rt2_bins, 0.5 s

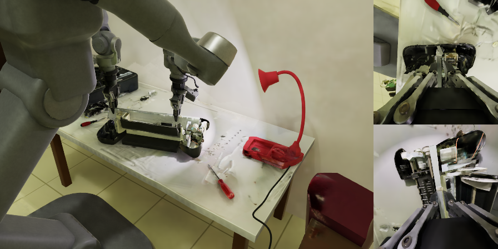R 444 -11 95, -1 7 -100, -90 -43 -2, 16. L 315 241 89, -3 -1 -100, 91 42 -3, 16. Camera -323 -752 716, 64 57 -52, 67 -74 0

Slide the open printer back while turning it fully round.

0 116 125 129 135 131 93 212 153 136 128 127 129 93 212
